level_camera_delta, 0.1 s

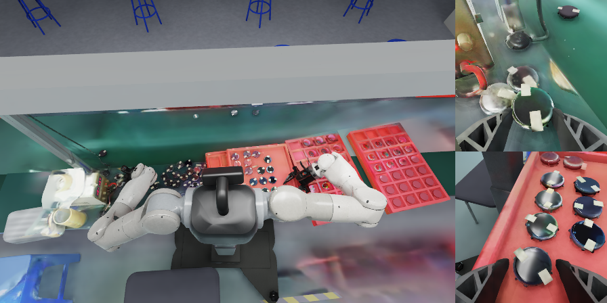R 315 1161 392, -66 71 -26, -36 1 93, 52. L -558 1224 478, -65 71 27, 38 0 92, 38. Camera 1253, 0 89 46, 100 0 0

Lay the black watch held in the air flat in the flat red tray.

R494480506501500500501 L508466507501506501462
